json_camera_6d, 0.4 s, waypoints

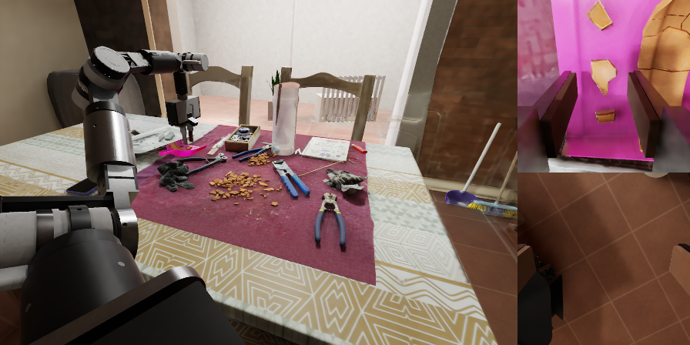R 538 341 -149, 19 75 64, 64 39 -66, 74. L -287 -132 1002, -1 89 46, -41 42 -81, 29. Base. Head 50 28. Camera 387, 0 -89 -46
{"right": {"position": [0.538, 0.341, -0.149], "rotation": [0.740, -0.535, 0.407, 0.645, 0.392, -0.656], "gripper": 0.074}, "left": {"position": [-0.287, -0.132, 1.002], "rotation": [0.914, 0.193, -0.358, -0.406, 0.420, -0.811], "gripper": 0.029}, "base": [0.000, 0.000, 0.000], "head": [0.874, 0.487]}

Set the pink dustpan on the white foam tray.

{"right": {"position": [0.538, 0.341, -0.149], "rotation": [0.740, -0.535, 0.407, 0.645, 0.392, -0.656], "gripper": 0.074}, "left": {"position": [-0.286, -0.159, 0.989], "rotation": [0.913, 0.196, -0.358, -0.408, 0.419, -0.811], "gripper": 0.046}, "base": [0.000, 0.000, 0.000], "head": [0.871, 0.487]}
